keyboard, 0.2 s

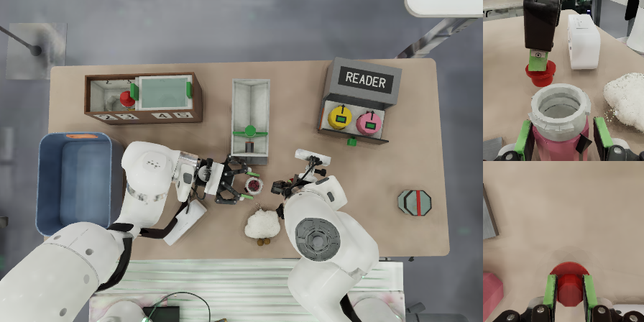R 137 781 -8, 6 97 24, 97 0 -26, 23. L 22 800 -8, 93 26 -25, -26 0 -97, 55. Camera 845, -1 100 8, 100 1 0

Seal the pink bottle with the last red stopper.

R> a13 r37 s32 x23 L> r1 w1 z21
